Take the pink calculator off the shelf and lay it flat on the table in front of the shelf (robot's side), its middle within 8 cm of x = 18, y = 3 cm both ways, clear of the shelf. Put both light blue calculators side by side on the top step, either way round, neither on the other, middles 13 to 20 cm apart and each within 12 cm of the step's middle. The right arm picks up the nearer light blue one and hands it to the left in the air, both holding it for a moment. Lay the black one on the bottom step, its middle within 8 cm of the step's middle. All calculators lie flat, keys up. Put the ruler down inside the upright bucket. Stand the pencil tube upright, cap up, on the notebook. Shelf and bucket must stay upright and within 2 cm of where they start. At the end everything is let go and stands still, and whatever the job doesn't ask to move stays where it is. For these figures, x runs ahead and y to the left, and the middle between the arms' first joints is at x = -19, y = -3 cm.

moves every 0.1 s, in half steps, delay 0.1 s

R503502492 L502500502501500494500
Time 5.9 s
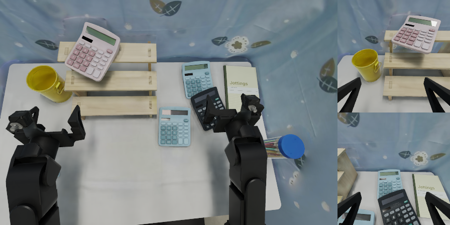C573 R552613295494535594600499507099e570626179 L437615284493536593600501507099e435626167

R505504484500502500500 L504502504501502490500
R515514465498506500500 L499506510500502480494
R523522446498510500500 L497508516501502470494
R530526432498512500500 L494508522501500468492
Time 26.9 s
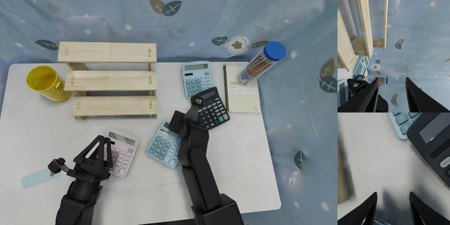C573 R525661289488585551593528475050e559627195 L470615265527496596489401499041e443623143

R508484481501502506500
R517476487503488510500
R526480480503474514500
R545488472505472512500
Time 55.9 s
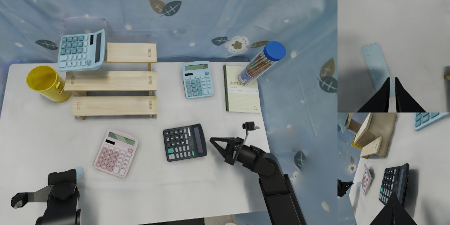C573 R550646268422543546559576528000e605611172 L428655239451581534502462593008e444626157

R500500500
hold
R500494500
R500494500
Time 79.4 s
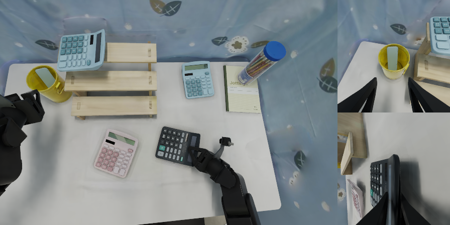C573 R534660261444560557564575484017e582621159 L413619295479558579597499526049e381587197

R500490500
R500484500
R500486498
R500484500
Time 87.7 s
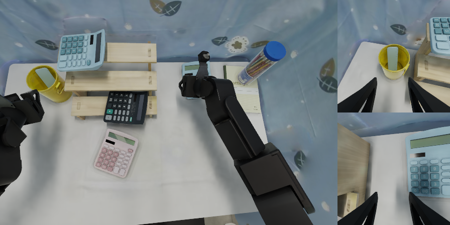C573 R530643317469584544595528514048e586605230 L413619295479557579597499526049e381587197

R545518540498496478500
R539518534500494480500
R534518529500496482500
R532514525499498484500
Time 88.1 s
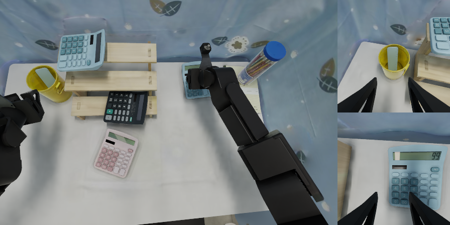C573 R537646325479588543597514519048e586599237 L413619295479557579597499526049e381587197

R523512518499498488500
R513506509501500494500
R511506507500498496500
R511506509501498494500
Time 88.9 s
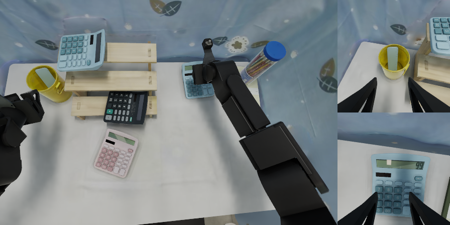C573 R543648331488589543598503522048e586594242 L413619295479557579597499526049e381587197

R507504507
hold
hold
hold
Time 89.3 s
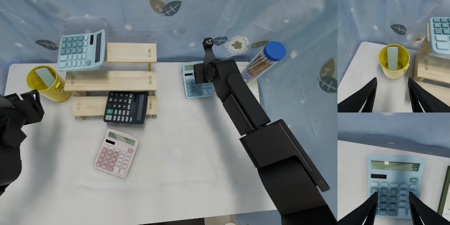C573 R545649332490590543598500522048e586594243 L413619295479557579597499526049e381587197

hold
R498508500
R498516498
R498536496
R496550496
R499554490
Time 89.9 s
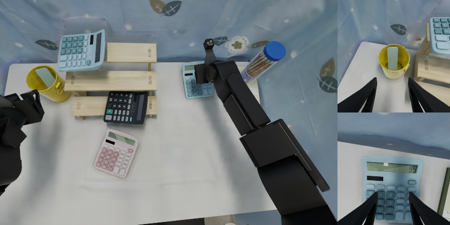C573 R547651333491589545598499522048e585594243 L413619295479557579597499526049e381587197

R487548487494500501500
R483542484
R488540481
R490534471
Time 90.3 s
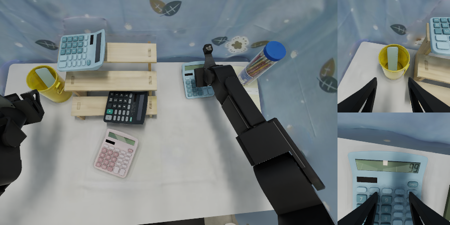C573 R548657333491589545598499521048e584594243 L413619295479557579597499526049e381587197

R489534461
R490534449
R490522449
R497520446
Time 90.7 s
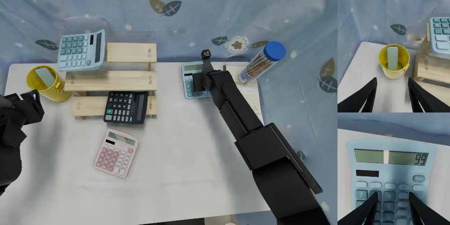C573 R546660329490589544598500522048e584597240 L413619295479557579597499526049e381587197

R507520444
R507520442
R505518440
R505518440
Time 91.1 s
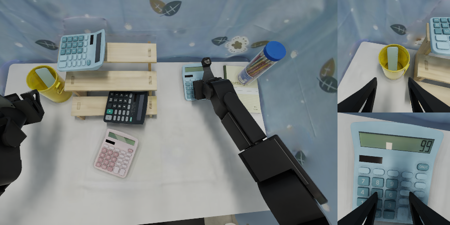C573 R547661322490589544597499522048e589600235 L413619295479557579597499526049e381587197

R505516440
R505516440
R505514440
R504498454
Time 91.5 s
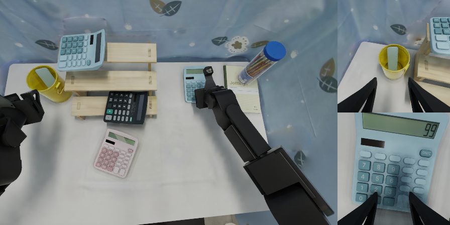C573 R548662314490589544597499522048e593602229 L413619295479557579597499526049e381587197

R501480466
R497456486e512504481
R494442495e509502489
R488448521
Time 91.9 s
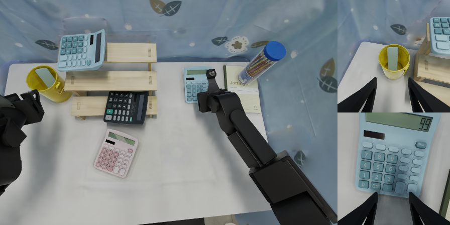C573 R550657310491590542597499522048e596602226 L413619295479557579597499526049e381587197

R488456543
R488458571
R489468579502506502500
R482490547498506504500
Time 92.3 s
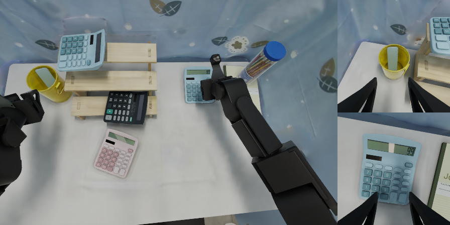C573 R551648320492589544598498522048e595599231 L413619295479557579597499526049e381587197

R478504542496506504500
R481510553496506504500
R482504549496506504500
R480502540498506502500
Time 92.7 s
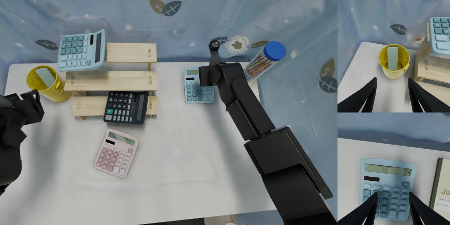C573 R549647330493590544598499518048e588595240 L413619295479557579597499526049e381587197

R485512535498506502500
R483512531496504502500
R482506526
R484504523498504502500
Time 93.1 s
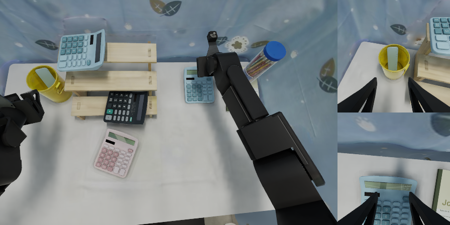C573 R548647338495590544599499515048e582592246 L413619295479557579597499526049e381587197

R485506515
R481506512
R483504513
R485504513498502502500
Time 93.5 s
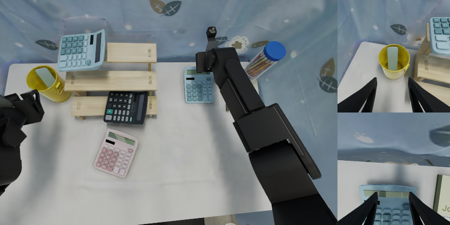C573 R548647342496590544599498513048e579589250 L413619295479557579597499526049e381587197

R483504513
R479504508
R482504502
R484502499
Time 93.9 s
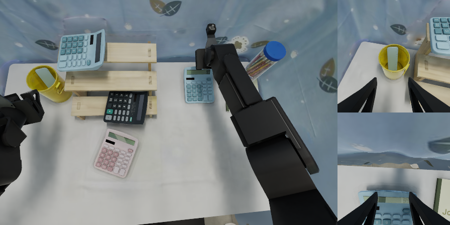C573 R548647344497590543599498511048e576587252 L413619295479557579597499526049e381587197

R484502497
R482502496
R482502496
R484500499
R488502499
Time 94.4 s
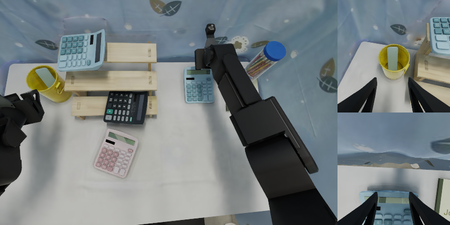C573 R546647344496590543599499512048e576587252 L413619295479557579597499526049e381587197

R494500499
R498500498
hold
R502504504502502500500
R503506508506504501500
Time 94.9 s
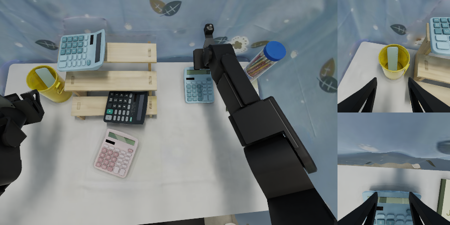C573 R545647344495590544599499512048e575587252 L413619295479557579597499526049e381587197

R506510519512508501500
R510514529516510501500
R514522527516512501500
R517518532516514501500
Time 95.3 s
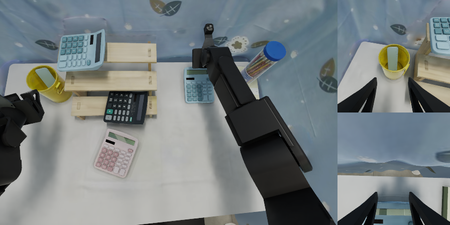C573 R545649349496585553600500508048e572587253 L413619295479557579597499526049e381587197

R514530519508510501500
R512544505
R510538497
R513526493496504500500
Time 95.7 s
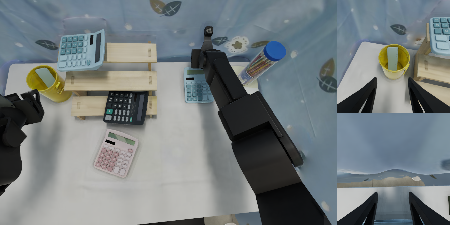C573 R546655352498581559600500504048e567586255 L413619295479557579597499526049e381587197

R513510489494502499500
R510504483490502499500
R508502481490502499500
R504508476490500501500
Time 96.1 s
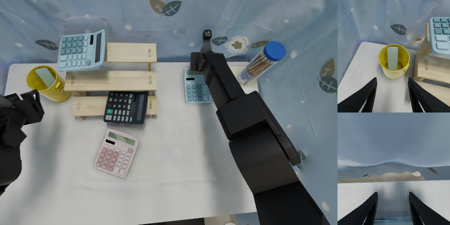C573 R545657350498584554600500504048e566585256 L413619295479557579597499526049e381587197

R515520469486500499500
R523522468484502499500
R521520468484502499500
R519522468484502499500
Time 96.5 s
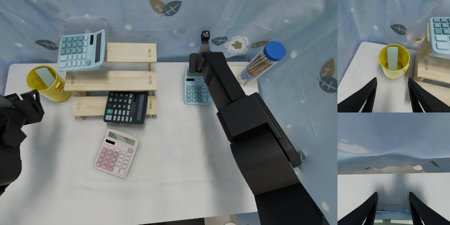C573 R544657346497589546600501504048e567587255 L413619295479557579597499526049e381587197

R519526464490502499500
R521526462
R520528456
R520524456
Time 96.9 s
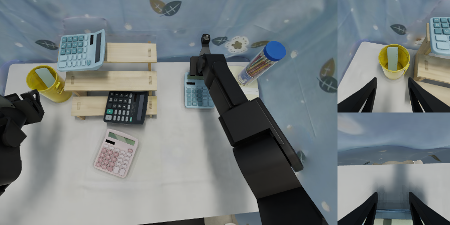C573 R545659341498591542600501504048e570589252 L413619295479557579597499526049e381587197

R516514457
R514508457
R512506453500496504500
R511506449499492508500
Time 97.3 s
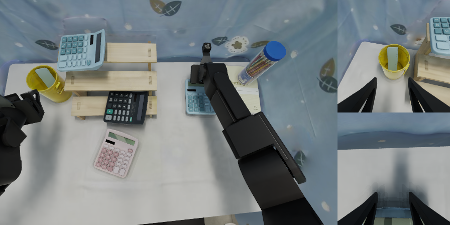C573 R545660334497591541600502504048e576596245 L413619295479557579597499526049e381587197

R521506448501504510500
R527502446501516512500
R523502444501522516500
R523498444503524516500
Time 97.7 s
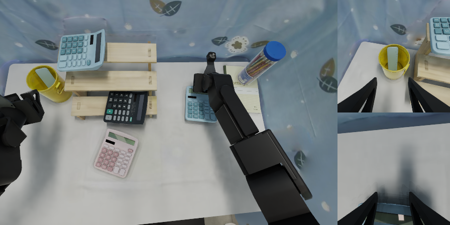C573 R547660325492591541600509499048e582602236 L413619295479557579597499526049e381587197

R521498442505526514500e513550423
R517496441507528515500e505550422
R507500438507530517500
R491496439509526517500
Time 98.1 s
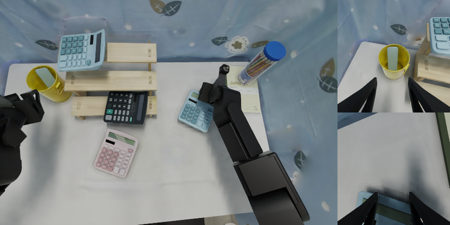C573 R553660315493589546596519479048e584610223 L413619295479557579597499526049e381587197

R481494438509526517500
R479494438509526515500
R477496442511526513500
R479496446511524513500
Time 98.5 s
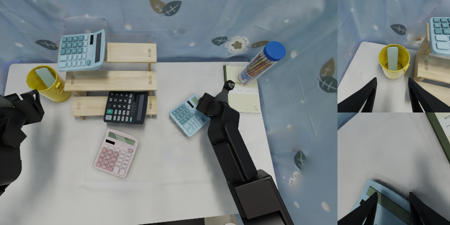C573 R550659304494585552588530462048e581618210 L413619295479557579597499526049e381587197

R480498450509522511496
R486496457509520507500
R504484474505510507500
R525474488
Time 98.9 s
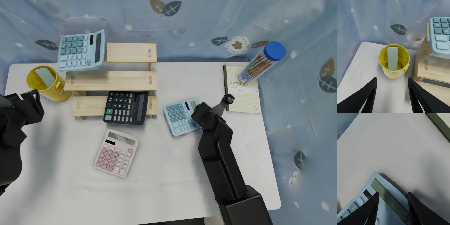C573 R546658297496581558579538453044e575623201 L413619295479557579597499526049e381587197

R543474490504486504500
R548480482503472508500
R563490469501470506500
R555496467499468506500
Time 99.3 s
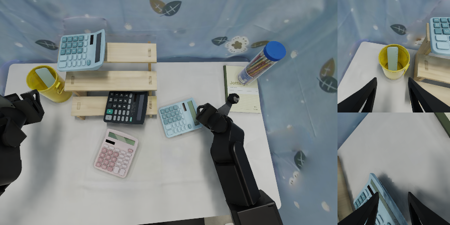C573 R548654295480579558582546466044e582621197 L413619295479557579597499526049e381587197

R547492468501468508500
R549490470501468508500
R547496470499468508500
R544502476499468506500e552472484
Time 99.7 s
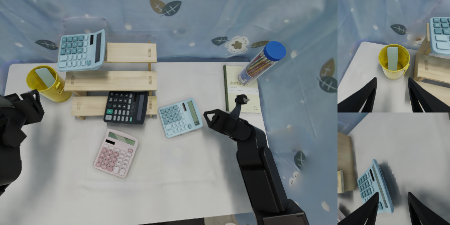C573 R551650290457574551583555490044e596616192 L413619295479557579597499526049e381587197

R540512479497470506500
R536516479495470508500
R531516485495468506500
R527512494495470506500
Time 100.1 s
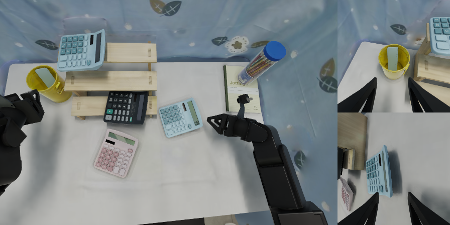C573 R553649285438569537577562513044e603611193 L413619295479557579597499526049e381587197

R509506507499468508500
R503506510499468508500
R505512510497474506500
R507512511498482504500
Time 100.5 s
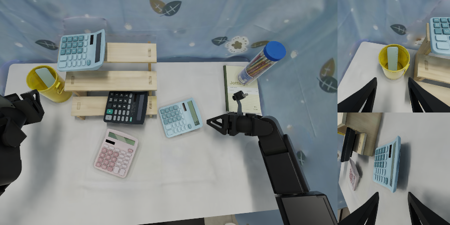C573 R551649285425563520565568532044e606608200 L413619295479557579597499526049e381587197

R507512509496486502500
R503510506498486502500
R499506510500486504495
R499506510498486504495e505480539
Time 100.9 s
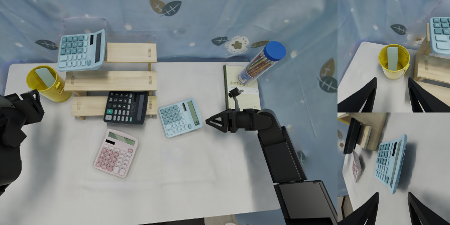C573 R550650286421560510558570540043e605606207 L413619295479557579597499526049e381587197

R499506508498492502500e509480533
R508508503
R518504502
R520502502
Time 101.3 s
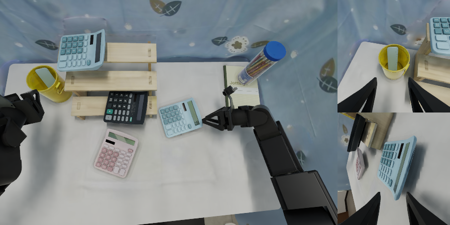C573 R547651286418557504553573544039e605604212 L413619295479557579597499526049e381587197

R518502504
R512500503
R506500503
R504498502
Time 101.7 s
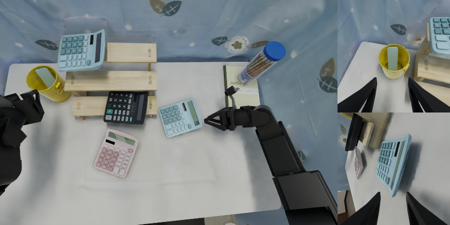C573 R549651286419558505554572543039e605604211 L413619295479557579597499526049e381587197

hold
hold
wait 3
R500500502498504498500
R498500504498506498500
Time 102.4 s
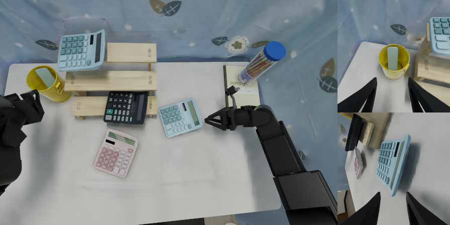C573 R549651287419559505555572542039e606604212 L413619295479557579597499526049e381587197

R492498505498510498500
R487500507494516497500
R482500504494518497500
R478506500492520497500e498510482
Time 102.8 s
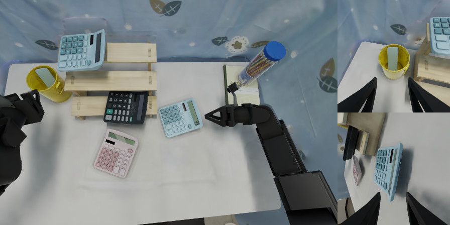C573 R550651290422561512561572534039e606604211 L413619295479557579597499526049e381587197

R476508496492520499500e496512482
R474508496492516497500
R464520493494508499500
R453528492
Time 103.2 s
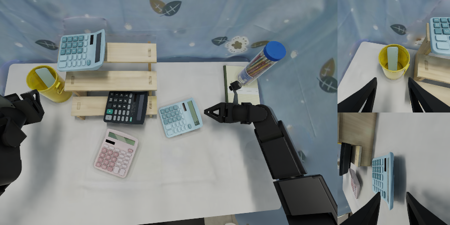C573 R549651294426564521567571521039e605605210 L413619295479557579597499526049e381587197

R446538493
R454542494
R470530499
R474518504
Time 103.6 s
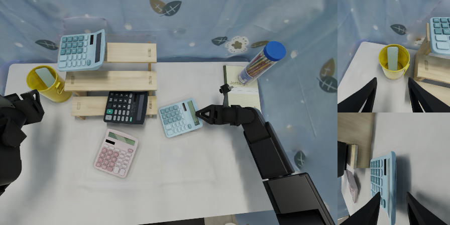C573 R542656293425564520567572521039e601607211 L413619295479557579597499526049e381587197

R472516504
R474514500
R476512498498500502494
R482508500500500500494
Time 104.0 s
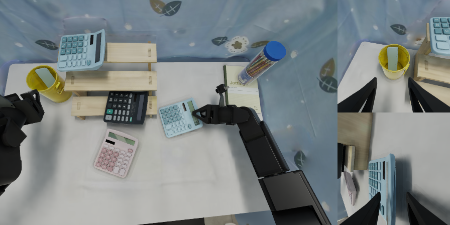C573 R540659294425564520567572521038e599608212 L413619295479557579597499526049e381587197

R482506498500500500495
R480506498
R482506496498500502467
R482504496498500502468
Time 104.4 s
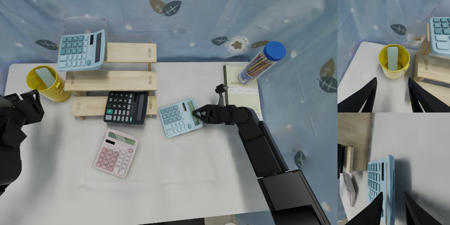C573 R540659294426564521567571521024e599608212 L413619295479557579597499526049e381587197

R484504497498500502483
R489512491496500500487
R491510491498500500487
R493508493498500500487
